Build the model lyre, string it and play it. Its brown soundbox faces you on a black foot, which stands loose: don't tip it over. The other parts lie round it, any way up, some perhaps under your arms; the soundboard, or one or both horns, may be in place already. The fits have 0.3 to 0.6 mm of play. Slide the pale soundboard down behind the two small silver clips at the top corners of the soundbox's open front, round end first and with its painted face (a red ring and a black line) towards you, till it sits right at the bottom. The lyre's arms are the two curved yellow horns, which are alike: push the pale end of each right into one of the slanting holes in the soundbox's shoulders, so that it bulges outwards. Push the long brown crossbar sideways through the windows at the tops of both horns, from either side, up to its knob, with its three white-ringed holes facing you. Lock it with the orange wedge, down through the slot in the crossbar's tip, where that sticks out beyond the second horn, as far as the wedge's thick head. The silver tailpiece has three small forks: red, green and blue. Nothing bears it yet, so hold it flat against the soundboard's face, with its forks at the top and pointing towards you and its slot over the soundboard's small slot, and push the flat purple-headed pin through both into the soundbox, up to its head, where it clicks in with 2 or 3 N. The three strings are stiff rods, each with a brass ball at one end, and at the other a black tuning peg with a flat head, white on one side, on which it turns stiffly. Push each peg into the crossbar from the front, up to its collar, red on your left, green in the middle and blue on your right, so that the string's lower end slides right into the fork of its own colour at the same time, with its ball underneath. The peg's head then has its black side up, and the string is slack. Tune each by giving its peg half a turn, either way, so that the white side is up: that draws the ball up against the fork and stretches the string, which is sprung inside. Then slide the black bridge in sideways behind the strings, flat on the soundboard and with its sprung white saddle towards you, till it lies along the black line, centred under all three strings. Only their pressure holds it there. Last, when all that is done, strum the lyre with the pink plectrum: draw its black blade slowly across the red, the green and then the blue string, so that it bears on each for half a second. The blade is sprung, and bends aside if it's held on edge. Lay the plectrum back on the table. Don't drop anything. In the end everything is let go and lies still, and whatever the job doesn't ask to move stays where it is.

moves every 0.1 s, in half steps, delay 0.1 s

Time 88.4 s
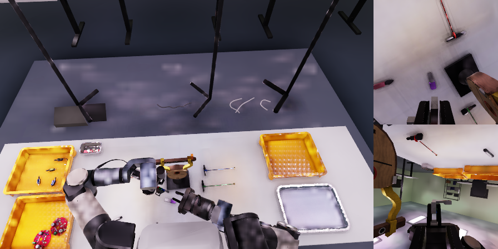C555 R482772335417532545456512411020e595746280 L456775349494599516544488589008e397710326

hold
hold
hold
hold
R486504508
R472506517
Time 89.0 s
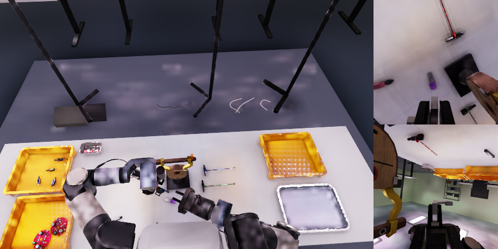C555 R482773336417532546456513411020e594747281 L456775349494599516544488589008e397709326

R467508516
R466510515e460528501
R473508511e464526490
R482506509
R489506506
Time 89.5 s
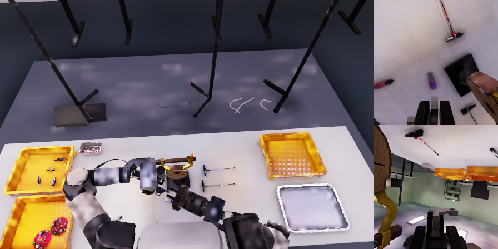C555 R475775340417532546456513411020e586752283 L456775349494599516544488589008e397709326

R490504503
R494502499e487508487
Re492506486
R502502499496502501480
R499500498497500500480
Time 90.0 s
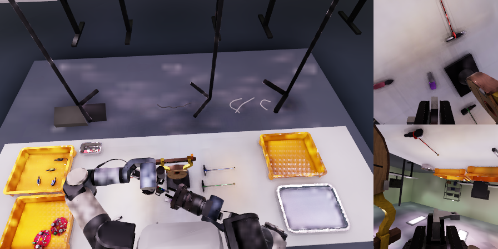C555 R473775341417532546456513411014e584754282 L456775349494599516544488589008e397709326

R499500498500500500493
R499500498500500500493
R499500498500500500493
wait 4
L502500499502500499514
L502500499502500499513
L500502500500500500509
